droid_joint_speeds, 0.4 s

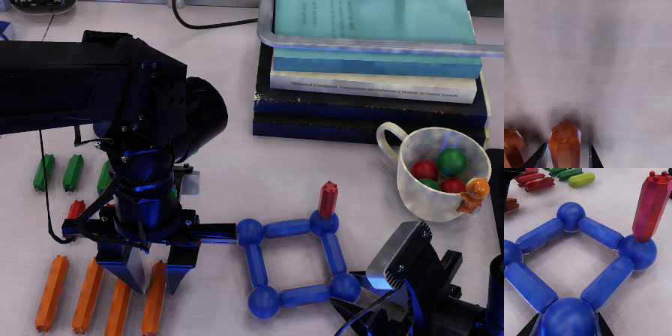R joints 17 105 17 63 -37 -16, 290 -95 20, 48 80 -36, 85 -52 -1, 34. L joints -31 118 86 -66 6 -33, 281 105 14, -23 -2 -97, 4 -100 1, 27. Camera -41 -26 609, 63 6 -77, 10 -100 0

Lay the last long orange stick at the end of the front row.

[0.02, -0.03, 0.00, -0.04, 0.03, 0.01, 1.00, 0.00, 0.01, 0.03, -0.03, -0.01, -0.01, 0.67]
